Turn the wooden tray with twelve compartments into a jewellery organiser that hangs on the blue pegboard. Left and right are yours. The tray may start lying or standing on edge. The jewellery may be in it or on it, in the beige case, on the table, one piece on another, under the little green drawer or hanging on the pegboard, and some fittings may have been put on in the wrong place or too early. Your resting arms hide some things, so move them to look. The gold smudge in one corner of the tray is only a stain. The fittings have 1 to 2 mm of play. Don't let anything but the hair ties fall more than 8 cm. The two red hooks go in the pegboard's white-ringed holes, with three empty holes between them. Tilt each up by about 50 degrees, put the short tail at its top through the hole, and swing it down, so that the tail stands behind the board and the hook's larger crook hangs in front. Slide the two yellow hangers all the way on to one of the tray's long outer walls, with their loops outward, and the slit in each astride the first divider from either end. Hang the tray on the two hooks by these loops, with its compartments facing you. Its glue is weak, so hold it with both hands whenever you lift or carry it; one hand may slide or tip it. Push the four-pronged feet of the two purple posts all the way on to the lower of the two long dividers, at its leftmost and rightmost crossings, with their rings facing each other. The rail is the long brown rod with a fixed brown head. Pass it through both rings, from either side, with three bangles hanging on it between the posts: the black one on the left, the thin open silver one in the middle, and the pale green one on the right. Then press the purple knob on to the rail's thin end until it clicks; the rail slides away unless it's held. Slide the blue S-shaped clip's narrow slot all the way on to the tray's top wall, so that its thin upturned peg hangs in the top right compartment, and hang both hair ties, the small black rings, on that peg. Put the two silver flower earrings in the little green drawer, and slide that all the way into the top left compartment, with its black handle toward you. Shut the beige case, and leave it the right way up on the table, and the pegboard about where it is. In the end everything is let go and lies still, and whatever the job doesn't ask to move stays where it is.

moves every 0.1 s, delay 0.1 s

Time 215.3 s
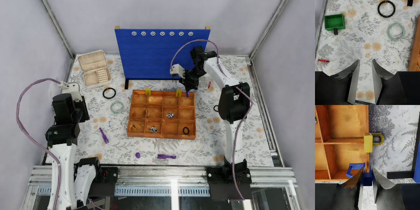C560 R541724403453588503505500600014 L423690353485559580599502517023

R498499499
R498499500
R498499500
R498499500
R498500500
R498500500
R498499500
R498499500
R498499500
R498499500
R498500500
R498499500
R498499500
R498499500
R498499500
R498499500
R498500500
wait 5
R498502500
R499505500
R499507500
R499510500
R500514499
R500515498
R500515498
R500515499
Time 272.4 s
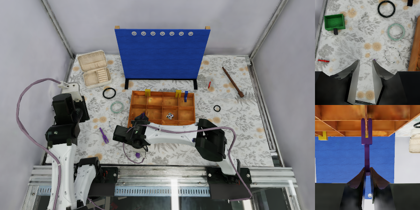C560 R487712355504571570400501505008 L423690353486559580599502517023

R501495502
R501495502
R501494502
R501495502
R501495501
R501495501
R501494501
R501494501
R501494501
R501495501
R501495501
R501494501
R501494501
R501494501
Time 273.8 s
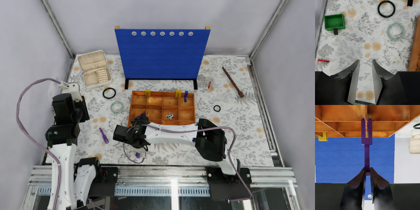C560 R487713355504572570400502504008 L423690353486559580599502517023

R501495504
R502496507
R502497509
R501497508
R501498507500500502493
R500498507
R500499506
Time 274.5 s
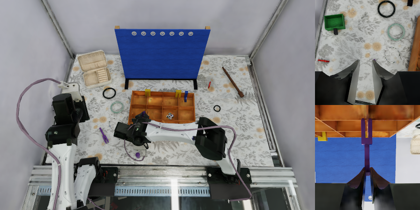C560 R488713358504572570400501505008 L423690353486559580599502517023

R500498505
R500497503
R500497502
R501497501
R501498501
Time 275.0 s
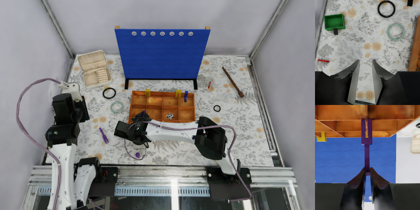C560 R488713359504571570400501505008 L423690353486559580599502517023

R501497501
R500497501
R500496501
R500496501
R500496501
R500496501
R500496501
R500497501
R500496501
R500496501
R500496500
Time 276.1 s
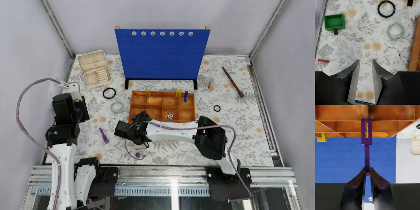C560 R488713359504572570400501505008 L423690353486559580599502517023

R500496500
R500496500
R500496500
R500496500
R500496500
R500497500
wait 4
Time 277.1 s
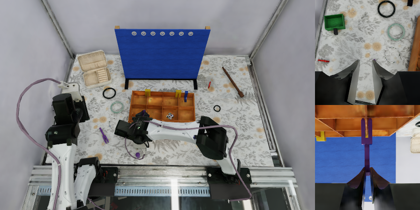C560 R488712359503572570400500505008 L423690353486559580599502517023

R501502502
R501503503
R501503503
R500502501
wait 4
R499503502
R499505504
R499506505
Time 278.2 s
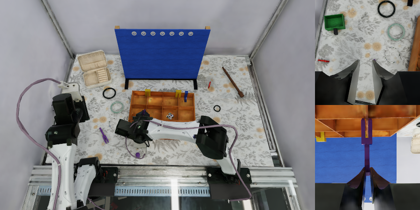C560 R488713360503572570400499505008 L423690353486559580599502517023

R500507507
R500509508
R500510507500500498493
R500511505
R499513502
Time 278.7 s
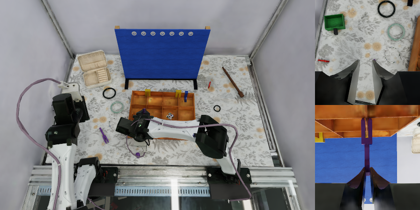C560 R488713362502572570400499505008 L423690353486559580599502517023

R499516501
R499518500
R499519500
R499521500
R500522500
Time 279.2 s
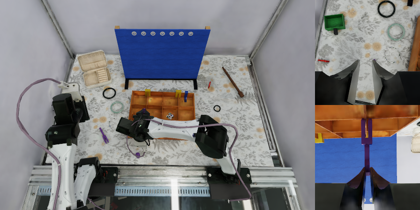C560 R488714362502571571400498505008 L423690353486559580599502517023

R500525499499500497493
R500528498498500497493
R500528497497500496493
R500500500500500500493
hold
